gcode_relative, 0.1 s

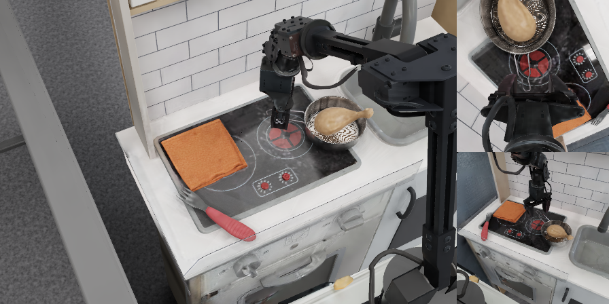R 344 15 64, -2 0 -100, -83 55 2, 50. Camera -158 331 766, 53 -24 -81, -41 -91 0

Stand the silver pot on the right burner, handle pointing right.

G91 G1 X0.1 Y-2.2 Z-0.8 A0.1 B0.0 C1.4 S43.9
